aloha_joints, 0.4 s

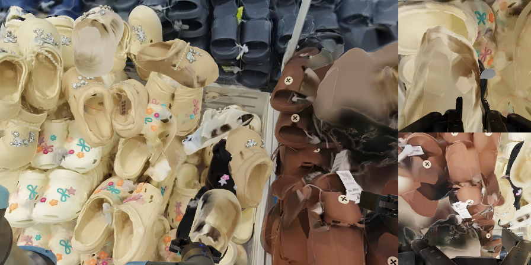R joints 45 -126 111 -94 -71 -40, 373 -366 1354, 46 2 -89, 2 100 3, 88. L joints 11 -79 137 -143 -60 -76, 334 -8 960, 48 17 -86, 1 98 20, 27. Camera 94 -72 1952, 51 10 -85, 20 -98 0
[0.188, -1.380, 2.384, -2.500, -1.044, -1.332, 0.31, 0.780, -2.201, 1.934, -1.649, -1.233, -0.695, 1.00]

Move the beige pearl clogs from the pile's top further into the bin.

[0.192, -1.430, 2.371, -2.439, -1.044, -1.328, 0.00, 0.780, -2.201, 1.934, -1.649, -1.233, -0.695, 1.00]
